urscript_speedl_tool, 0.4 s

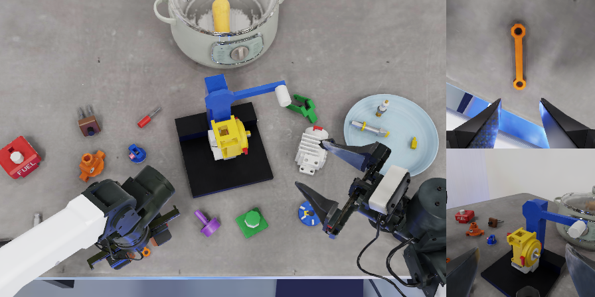R 145 656 264, -79 13 59, 60 3 80, 80. L -147 823 171, 1 100 -1, 85 -1 52, 37. Camera 878, 0 91 41, 100 0 0

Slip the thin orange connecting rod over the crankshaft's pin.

speedl(in_tool([0.000, 0.000, 0.000, 0.00, 0.00, 0.00]), a=5) # right
rq_move(25) # right
speedl(in_tool([0.001, 0.001, 0.017, 0.00, 0.00, 0.00]), a=5) # left
rq_move(148) # left
